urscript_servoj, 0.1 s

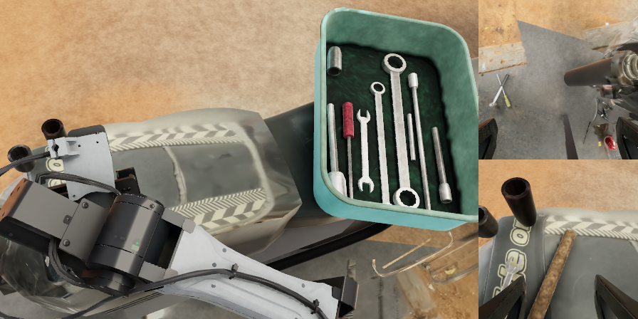R joints 59 121 142 -79 39 43, 334 43 179, 75 3 -66, 6 -100 3, 59. L joints 13 78 98 -83 5 13, 280 358 168, 46 1 -89, -1 -100 -2, 98. Camera 60 -7 752, 42 -24 -88, -26 -96 13
servoj([1.0248, 2.1181, 2.4809, -1.3740, 0.6763, 0.7547]) # right
rq_move(102) # right
servoj([0.2239, 1.3600, 1.7137, -1.4528, 0.0938, 0.2194]) # left
rq_move(0) # left

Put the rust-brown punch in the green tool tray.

servoj([1.0252, 2.1045, 2.4669, -1.3647, 0.6735, 0.7536]) # right
